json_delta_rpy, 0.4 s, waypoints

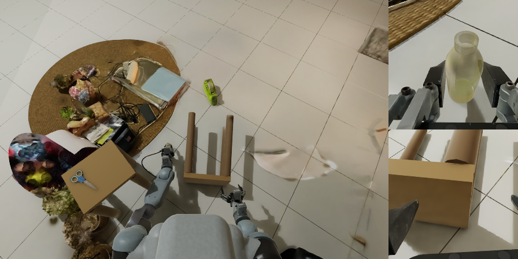R 292 -204 221, 80 12 -59, 14 -99 -2, 101. L 610 212 51, 87 8 -49, 9 -100 0, 36. Camera 100 0 1458, 41 1 -91, 1 -100 -1

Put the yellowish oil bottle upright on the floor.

{"left": {"position": {"x": -1.2, "y": -1.3, "z": -1.4}, "rotation": {"roll": 0.1, "pitch": 0.5, "yaw": 0.3}, "grip": 0.51}}
